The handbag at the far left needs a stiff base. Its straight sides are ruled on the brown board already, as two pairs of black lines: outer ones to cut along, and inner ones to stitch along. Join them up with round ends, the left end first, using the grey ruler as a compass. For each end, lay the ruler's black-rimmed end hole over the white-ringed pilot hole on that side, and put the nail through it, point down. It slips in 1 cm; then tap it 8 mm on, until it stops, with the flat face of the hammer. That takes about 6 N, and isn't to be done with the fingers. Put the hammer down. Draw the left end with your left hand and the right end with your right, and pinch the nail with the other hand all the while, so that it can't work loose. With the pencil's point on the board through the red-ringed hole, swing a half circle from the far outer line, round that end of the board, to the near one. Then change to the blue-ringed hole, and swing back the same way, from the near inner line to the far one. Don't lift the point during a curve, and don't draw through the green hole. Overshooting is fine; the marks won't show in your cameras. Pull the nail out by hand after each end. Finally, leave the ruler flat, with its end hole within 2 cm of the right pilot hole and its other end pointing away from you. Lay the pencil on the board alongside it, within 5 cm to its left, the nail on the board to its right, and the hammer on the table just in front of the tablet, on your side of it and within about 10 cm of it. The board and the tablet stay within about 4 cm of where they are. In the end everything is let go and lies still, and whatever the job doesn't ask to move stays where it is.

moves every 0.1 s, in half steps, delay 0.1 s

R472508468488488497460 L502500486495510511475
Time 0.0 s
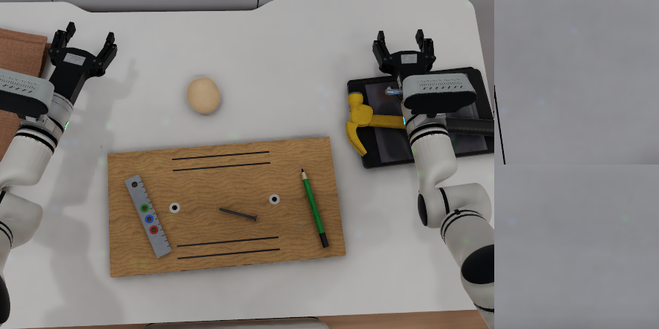C575 R575692361497527596600496504062e576624252 L444686357523522595597503476062e432628244

R441514437477478493460 L505500474489520523475
R430494411471468488471e647392536 L504502450483534542486e444528409
R430478397470462482490e619388528 L506500434481550556500
R428478391470460480500e586394524 L494500431483558558500
R439482402472464483500 L492500433485560555500
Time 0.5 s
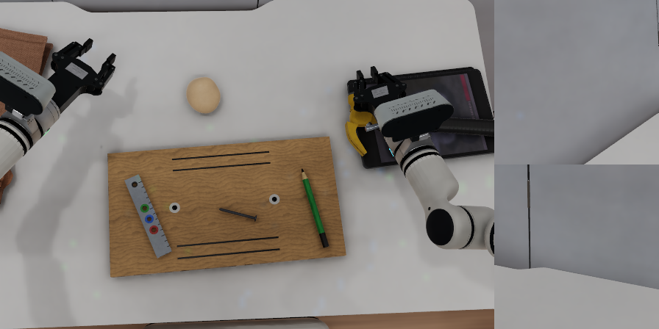C575 R556695339477551583593487534020e595607258 L448686345543547577576526441038e420628233

R438488408476462483500 L500498432488564553500
R433488407478460485500 L508496432490566551500
R431490407479460487500 L515496429492566547500
R428490409479458487500 L517498424492566547500
R427492407481456490500 L522500418492568547500
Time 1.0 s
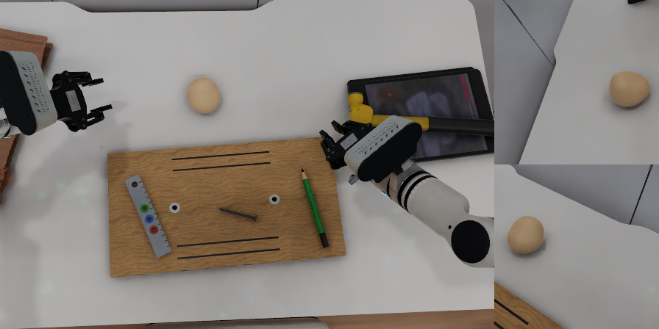C575 R537694310458573554569487571020e597589266 L452688322550579537506539408038e406613241

R424488408483454492500 L526500417493568545500
R427492405483454492500 L529502413493570545500
R425492404483454494500 L531504409491572543500
R430494411484458498500 L535504410487574539500
R437496418488460499500 L535504410486576537500
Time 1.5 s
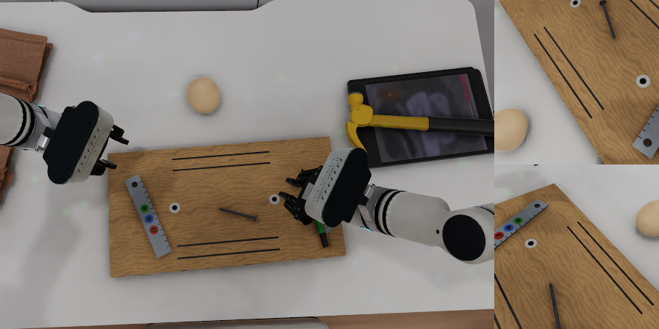C575 R519693285446581523536497593020e590580272 L459690297527596501437519425038e409604253

R458496445492472499500 L536502418483570528500
R472496464494482499500 L535502424481564522500
R488498486498492500500 L524502449486544514500
R494500499 L518500468491526507500
L506500487496512503500
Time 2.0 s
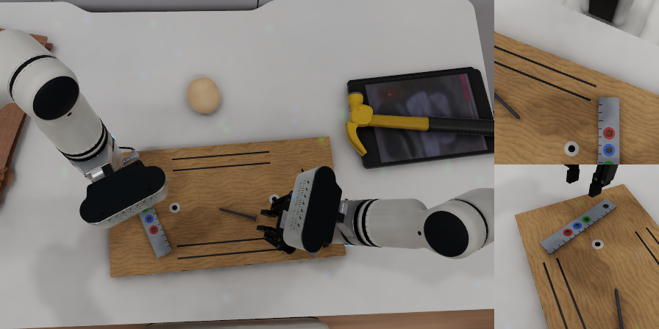C575 R514693279445582514525500597020e587579273 L464690284510598482410501456038e419602262

L505500495
hold
hold
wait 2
R494512503 L502514498
R487524507 L504528498
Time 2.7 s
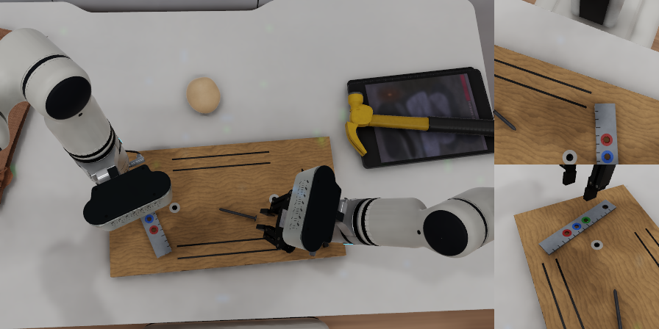C575 R513694280445582515525500597020e586582273 L465692283509598481409500458038e422603263

R479536510 L508544499
R475544511500502502500 L508554497
R475542507 L509550495
R480536500 L507542493
R482524500 L505530495
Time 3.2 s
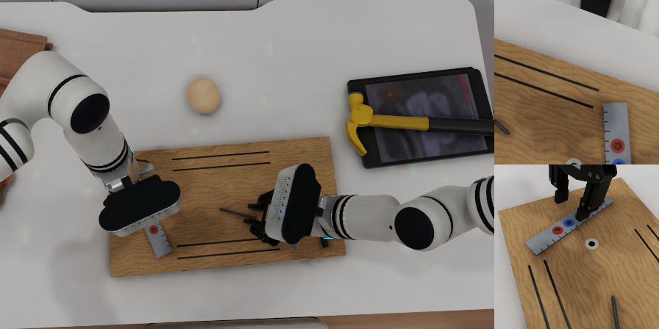C575 R508703283444582515526500597020e583590273 L467703282509598481409500458038e425607262

R486518500 L503522494
R492512501 L502516498
R496510500 L500514498
R498508500 L500510500
R498508498 L498508500
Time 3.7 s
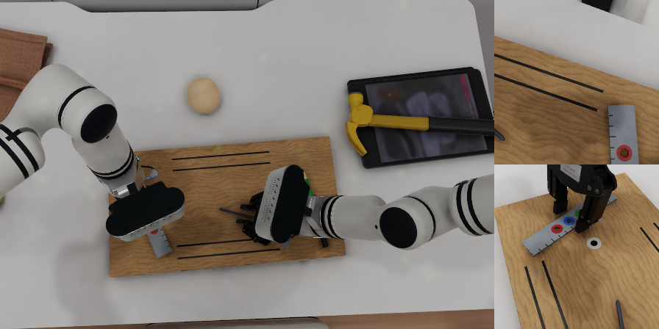C575 R506706283444581515526500597019e581593273 L467706282509598481409500458038e427609261

R500506498 L500506500
R502504496 L500506500
R502504496 L500506500
R502504496 L500504500
R502504496 L500504500
R502504496 L500506500
R502504496 L500506500
R502504496 L500504500
R504504497 L500504500
R504504497 L500506500
R502504496 L500506500
R502504496 L500504500
R502504496 L500504500
R504504497498500498490
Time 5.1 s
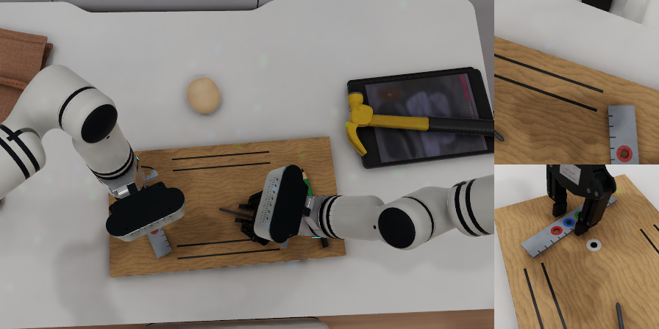C575 R506706283444581516526500597017e581594273 L467706282509598481409500458038e427609261

R504504497498500498490 L500502500
R502504496498500500494 L500502500500500500491
L500502500500500500491
R502502498500500500491 L500502500500500500494
R502502498500500500492
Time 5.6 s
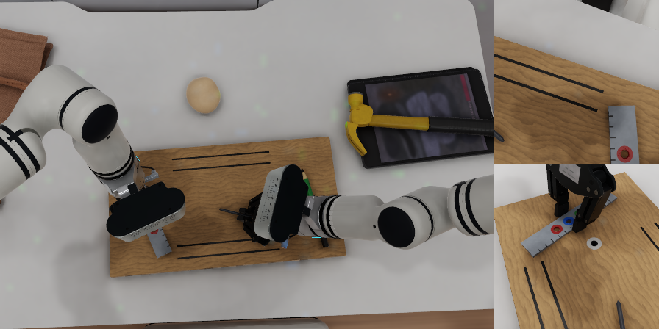C575 R506707283444581515526500596003e581594272 L467706282509598481409500458030e427609261

L498500502500500500482
L498500502500500500482
L500500500500500500486
L500500500500500500486
L500500500500500500486
R500488500 L500494500
R500478500 L500490500
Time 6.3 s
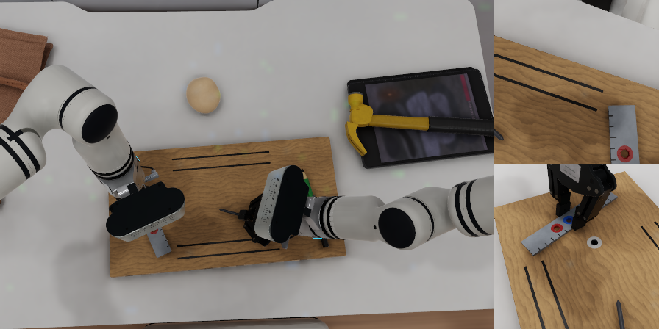C575 R506706282444582514526501597003e581593273 L467706282509598481409500458026e426609261

R499474506 L500480502502490502490
R499478508 L503472506502480504490
R500488504 L506482517503448508490
R500494504 L511492525505420513490
R500498504 L515498526507412511490
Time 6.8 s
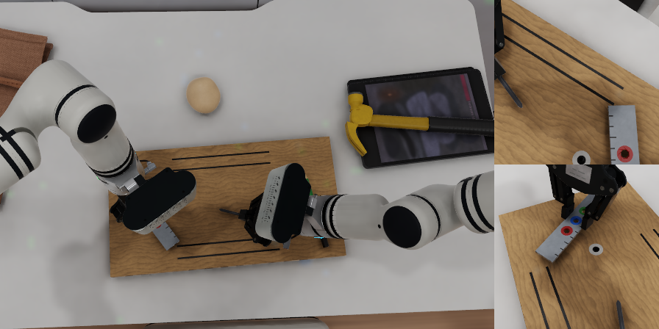C575 R506702282444582515526500597003e581590274 L468702285508599486433495426026e425609261

R500498504 L519500524507408509490
R500498504 L519502524507406505490
R500498504 L519502524508408503490
L517502522506408501490
L519502522506406499490
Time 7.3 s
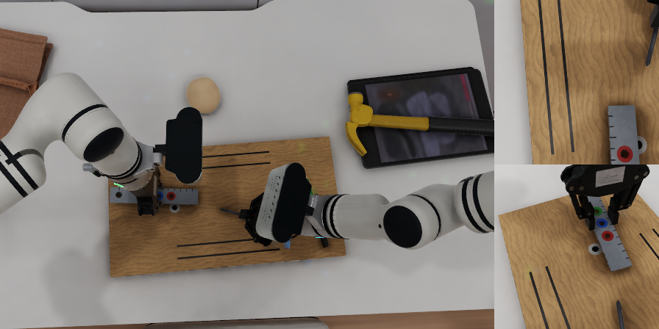C575 R506702283444582515526500597003e581590274 L472703292508600502528500404026e426614257

L517502522506406497490
L519502522505408493490
L519502522505408491490
L518502520505406489490
L520502517506416487490
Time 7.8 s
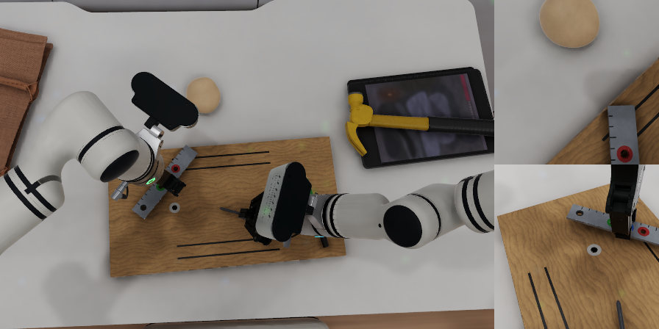C575 R506702283444581515526500597003e581590274 L476704300507599516593499463026e430621252

L516502516506424487490
L513500510503448490490
L510500503501472494490
L506500503500486496490
hold
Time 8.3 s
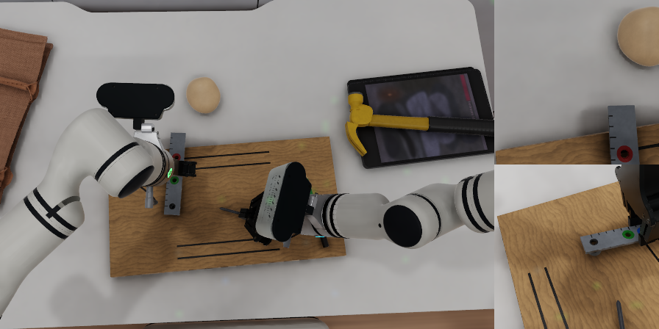C575 R506702283444581515526500597003e581590274 L478704302507598520600493496026e433626248

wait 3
L502502500
L502508500502502500490
L502510500
L500510498
R494498499489516505497 L500506498e489488511
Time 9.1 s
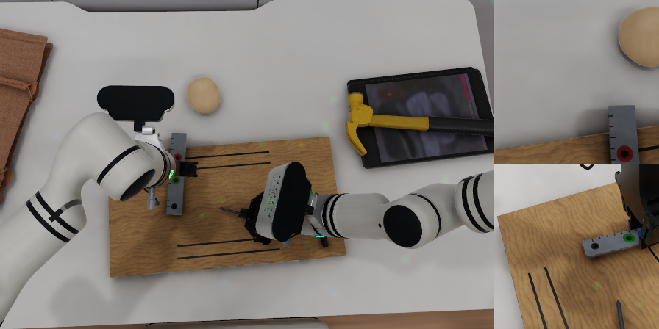C575 R506702283444581515528502596003e582591273 L479706302508597521600493496026e433626248

R488496501479534510497 Le486486514
R480496500462558516497 L496498503500500502514
R470494498449574522497 L496496503500500502512
R470496496445578526497 L498496502500500500509
R472498495445578526497 L496496500
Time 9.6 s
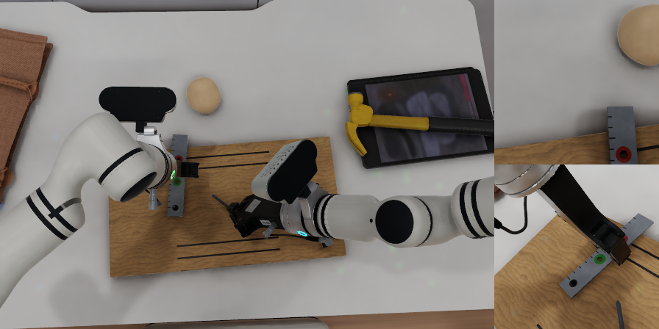C575 R500700284439577518568539562003e584595271 L479706302508597521600493496036e431625248

R472498495442578527497 L495480493504502500500
R468496494440576529497 L490464487506502499500e466490496
R473498493438574529497 L473488477529508493482e426516429
R472498497438574529497 L455516468552512490482
R472500495438572529497 L443524439550520488489
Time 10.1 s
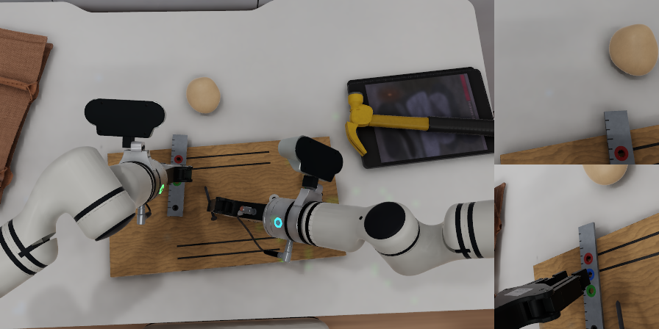C575 R492697286434571523567570476003e588605264 L475702299514590542599490489021e419623236

R470498494436572531497 L439514434548530488500
R469498492434570532497 L424484426537548492500
R469498492434568532497 L416460413527564497500
R469498492432568532497 L414440427526566501500e394346475
R469498492431566534497 L416442429524564503500e428358499
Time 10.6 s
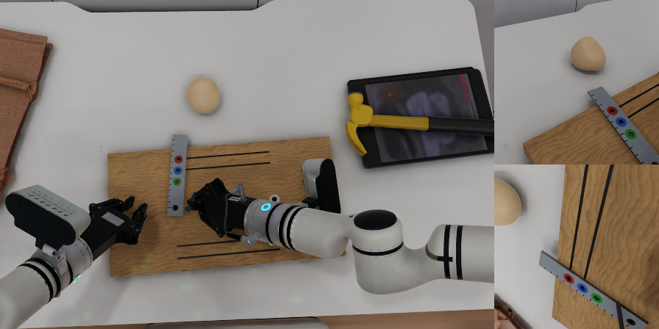C575 R483695287429565527508545411003e588616256 L460694282547569556581492441019e393609207

R471498492438558533497 L440458448518546502500
R473500493442552529497 L455474472512526501500
R481500494459536519497 L482488486506514501500
R487502490476520513497 L489500495e497488510
R493502493489510507497
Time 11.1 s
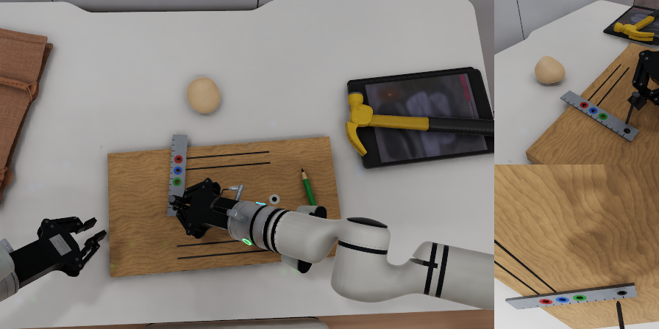C575 R478694287426561529464501407003e586624249 L452688275559564549564500423019e386593207

R497502496e497498506
Re499492512
hold
hold
hold
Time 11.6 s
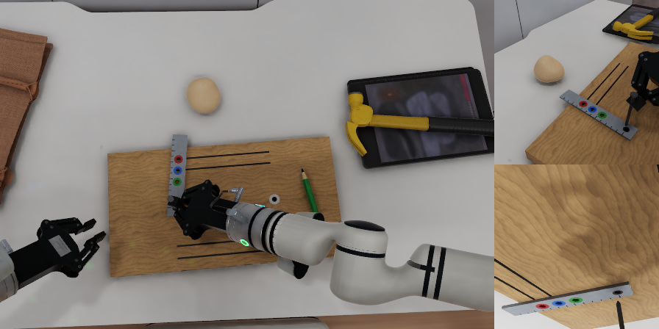C575 R478694287426561529464501407003e586624248 L452688275559564549564500423019e385592208

hold
hold
R500502498
R500504498498498500497
R500508500
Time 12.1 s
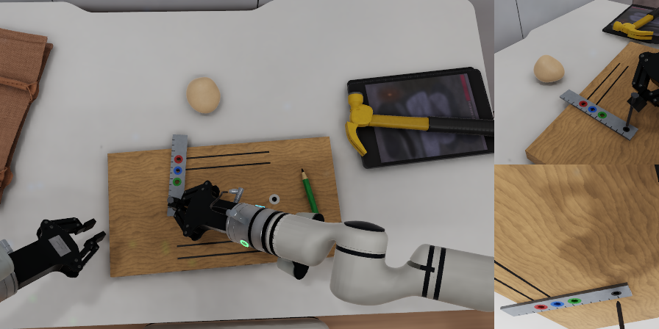C575 R477695286426561528464499407003e586624249 L452688275559564549564500423019e385592208

R502508504
R502510500
R500508500
R500508500
R500506500
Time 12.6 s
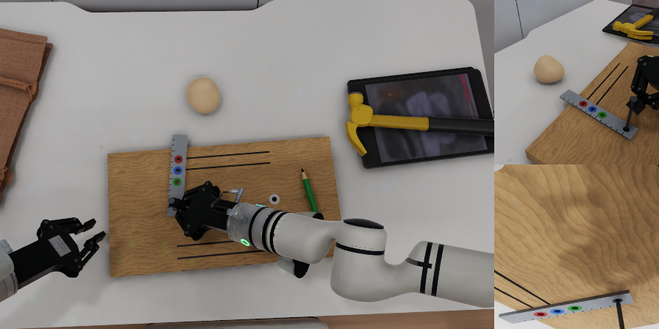C575 R478696287426561528464499407003e585624249 L452688275559564549564500423019e385592208

R498504500
R498502500
hold
R498500500
R498504502
R498506500
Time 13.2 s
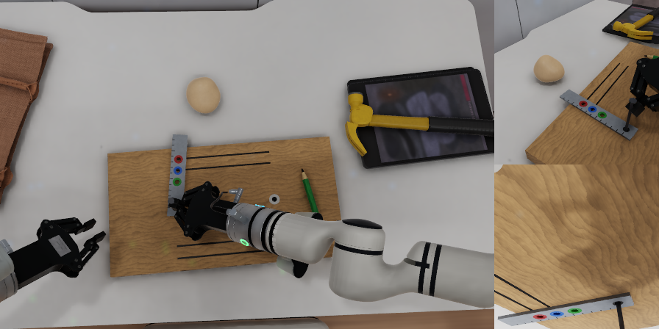C575 R477697287426561528464500407003e585624249 L452688275559564549564500423019e385592208

R500508500
R500508500
R500506500
hold
hold
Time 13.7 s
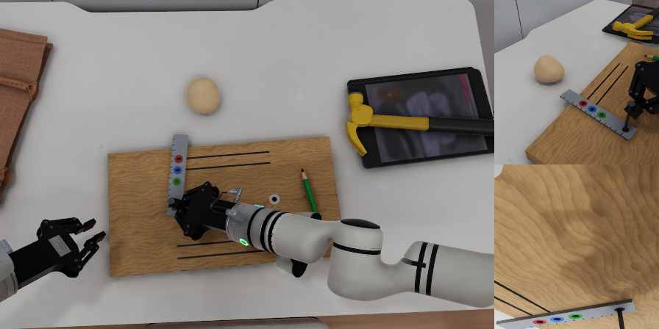C575 R477698287426561528464499407003e584624249 L452688275559564549564500423019e385592208

hold
R500502500498500498521
R500502500498500500521
R500498500500500500515
hold
hold
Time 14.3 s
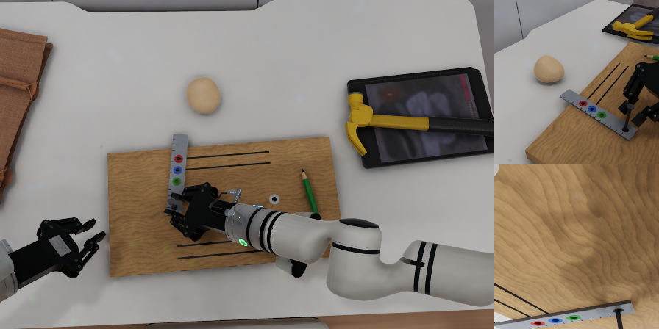C575 R477698286426561528464499407023e584624250 L452688275559564549564500423019e385592208

hold
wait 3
R506494497
R515488494
R533478490502500498500
R548472488504498497500
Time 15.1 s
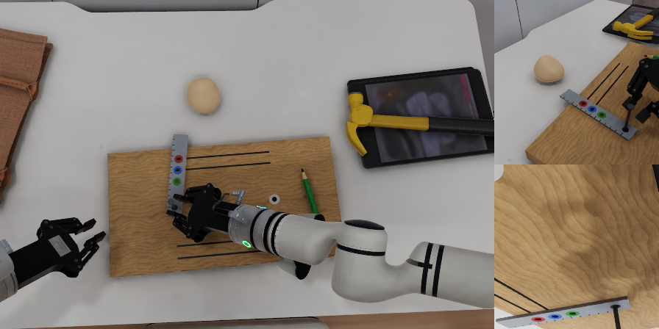C575 R481694285426561528465500406023e589621250 L452688275559564549564500423019e385592208

R559478493520486484496
R566488502534476470500
R570496508547462457500
R571500515557450448500
R572498521557444444500
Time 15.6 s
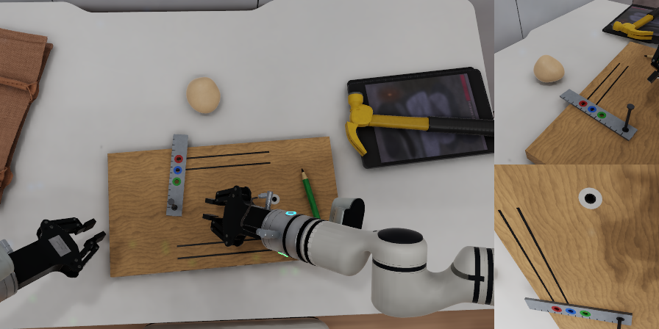C575 R496693284438572531497537407019e595613254 L452688275559564549564500423019e385592208

R570496522555440442500
R569494526551436442500
R568494524547434443500
R567492526541434442500
R566492524537432442500
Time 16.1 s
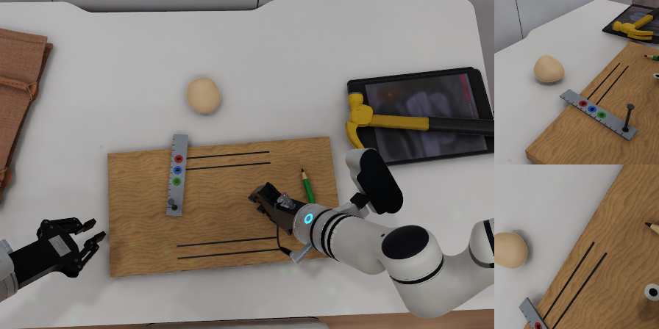C575 R518694288464587535576549457019e587591270 L452688275559564549564500423019e385592208

R561490527533428442500
R562492523527428441500
R552492522523432446500
R544494517516436452500
R527496509508456467500e431456508
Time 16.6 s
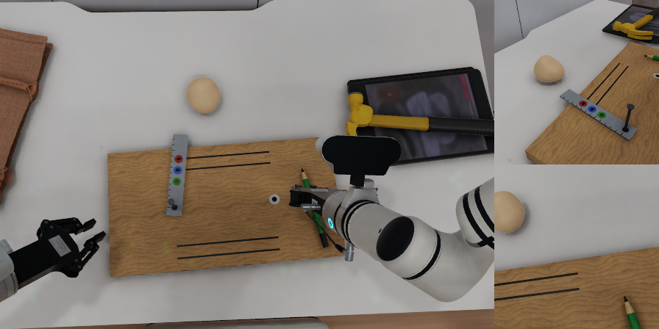C575 R534694292487592537598507518019e572576277 L452688275559564549564500423019e385592208

R511494509504474480500e451472502
R502498504503486492500
hold
R504502498
hold
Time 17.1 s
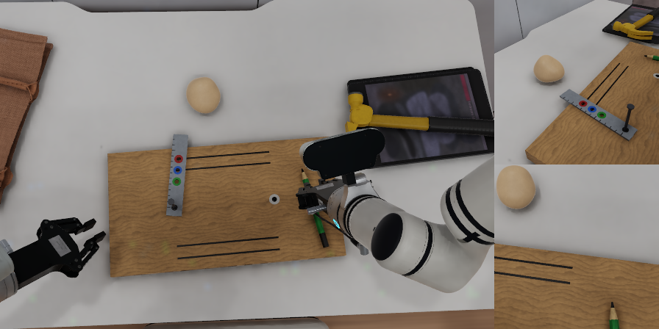C575 R535693293489592538596501527019e565571278 L452688275559564549564500423019e385592208

Re492496501
Re492496501
R494500499
hold
hold
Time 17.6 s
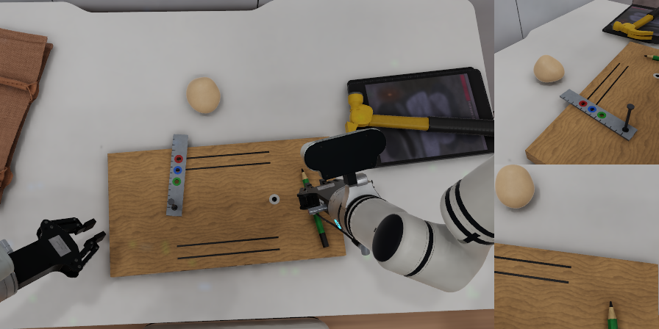C575 R535694293489592538596501527019e565571278 L452688275559564549564500423019e385592208

hold
hold
hold
R500508504506500501500
R499518506514500504500
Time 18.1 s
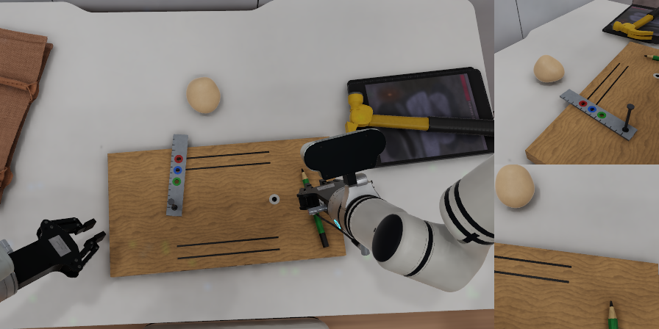C575 R535694294488591540596500527019e565575278 L452688275559564549564500423019e385592208

R497534506521502507500
R497546506527502507500
R498546500523502507500
R496542498515502506500
R496530503510500503500
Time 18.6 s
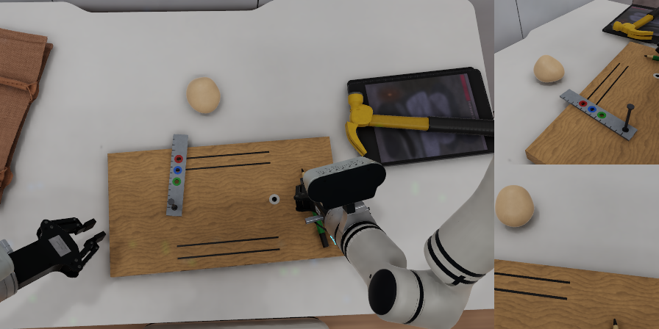C575 R534702297484580558596500526019e567593275 L452688275559564549564500423019e385592208

R498522504
R499514506
R499512506
R500506502
hold
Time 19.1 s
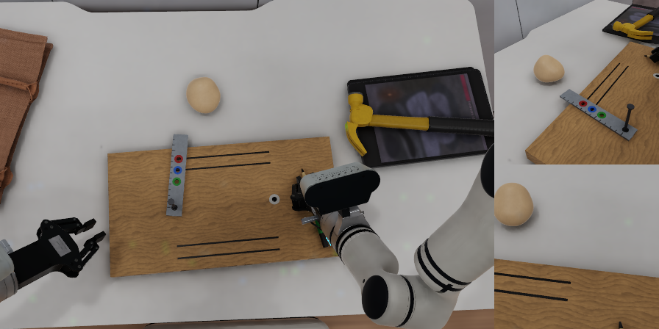C575 R534706299483578560596500527019e567598274 L452688275559564549564500423019e385592208

hold
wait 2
R502502498500502500493
R500504498500502500493
R500504500
hold
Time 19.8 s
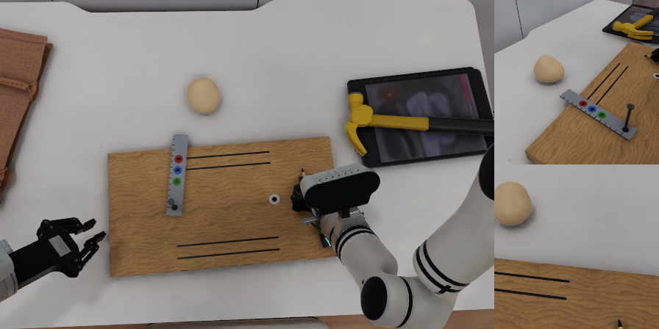C575 R534706299484578560597500526012e567599274 L452688275559564549564500423019e385592208

R498504500498500500487
R498504498498500500487
R498502498500498500491
R498502498500498500491
R498502498498500500491
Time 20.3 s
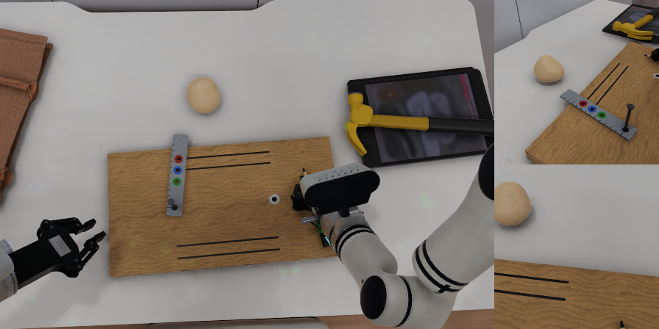C575 R534706299484578560597500526009e567598274 L452688275559564549564500423019e385592208

R498492498
R498482498
R474474513502506500491
R450474528502514500491
R409482539500520500491
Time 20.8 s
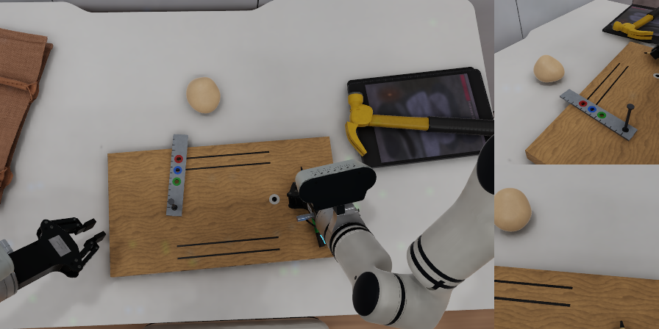C575 R527702302489579560598500517009e558597273 L452688275559564549564500423019e385592208

R387490549500528498491
R380492544502526500491
R391494535502524500491
R424496525502516500491
R452498514502510500491
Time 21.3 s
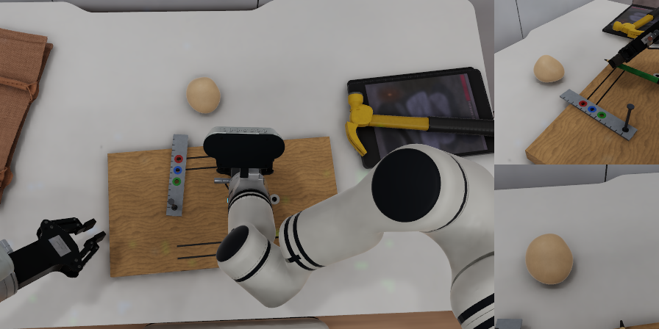C575 R503701311501579561600501497009e541597270 L452688275559564549564500423019e385592208

R481500506
R492498501
hold
hold
hold
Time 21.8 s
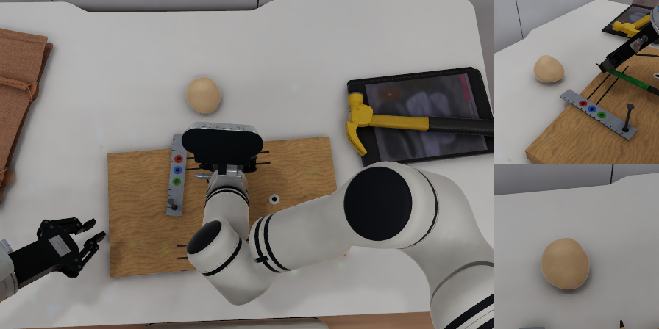C575 R501701312503579562600500495009e536599267 L452688275559564549564500423019e385592208

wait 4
R500512502502498500491
R500524500
R500528496
R498526496500498500491
R498516498
R498510496
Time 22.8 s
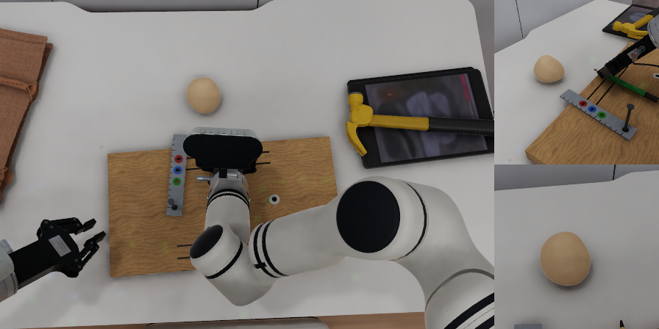C575 R501706312502578562600500496009e535602265 L452688275559564549564500423019e385592208

R500504500500500500514
R502500500500500500510
R500500500500500500507
R502498498
R504480486500498500500 L521502513496490502500
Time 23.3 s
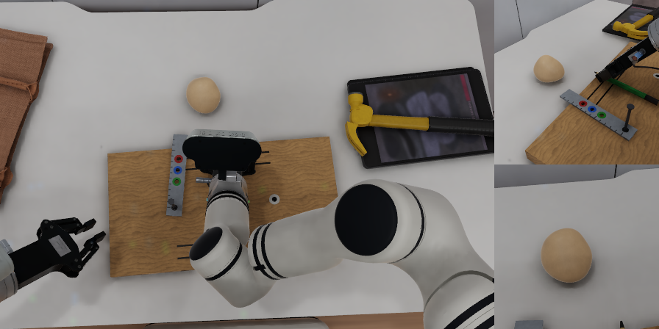C575 R501705311502578562600500496019e537599267 L452689275558565549565500424019e387596208

R503464474 L541504525492480503500
R532460498499472490525 L582504542487468505500
R564464524496448481525 L602510555485456506500
R602466555497432477515e624416559 L624504559488454503500
R617468566497420473500e644412545 L624504561488452503500
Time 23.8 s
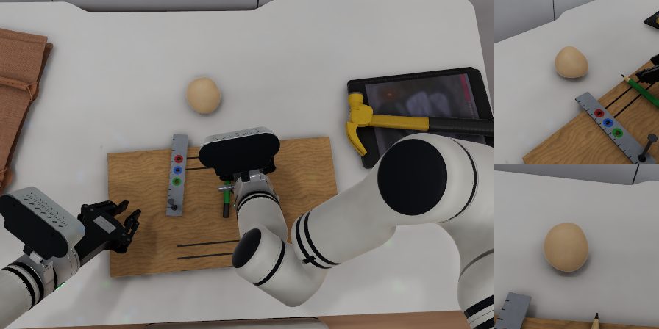C575 R511699312489581558593489534043e547589273 L469692286536574557585499447019e400613210

R636474561496426467500 L624504561490450501500e707658519
R633476554496434465500 L628502562494450499500e730614528
R632480540489442458500 L617506550492454499500
R635482532484450452500 L609502545496462502500
R620480524476456449500 L575500533500474502500
